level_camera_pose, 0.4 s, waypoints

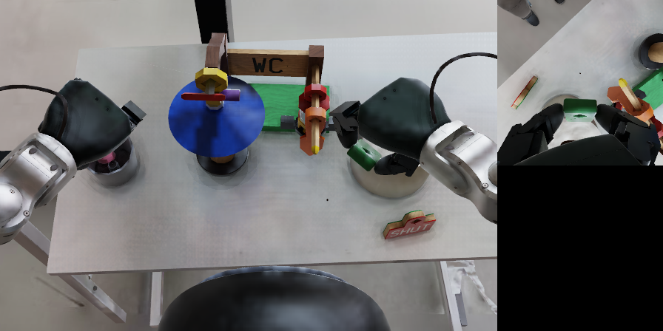R 126 610 330, -17 98 7, -76 -18 63, 34, tips -15 65 132, -16 108 130, -50 44 61. L -203 605 341, -11 98 14, 73 -1 68, 38, tips 29 62 122, 32 108 128, 53 42 46. Camera 766, -3 89 46, 100 3 0
R531653332483598507424482563034t500500500i500500500m500500500 L449651335489598514573499568038t500500500i500500500m500500500

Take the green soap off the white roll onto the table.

R527661317459589482437487577000 L449651335489598514573499568045t500501500
